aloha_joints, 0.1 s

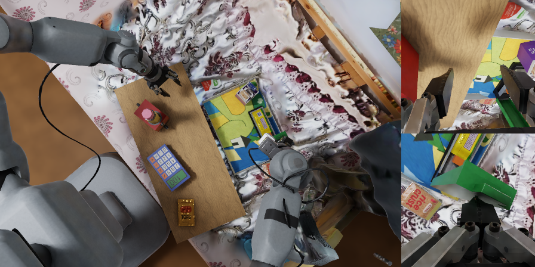R joints 43 58 -96 71 29 -14 -50, 652 -191 245, 29 7 -95, 92 25 30, 0. L joints 122 44 -55 -98 122 1 -27, 485 189 207, 17 -49 -86, 98 3 18, 50. Camera 438 -45 1390, 2 5 -100, 78 -63 -1
[2.135, 0.770, -0.954, -1.705, 2.128, 0.016, -0.474, 0.50, 0.750, 1.016, -1.678, 1.241, 0.504, -0.250, -0.879, 0.00]

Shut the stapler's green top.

[2.135, 0.770, -0.954, -1.705, 2.128, 0.016, -0.474, 0.51, 0.710, 1.089, -1.659, 1.191, 0.523, -0.278, -0.865, 0.00]
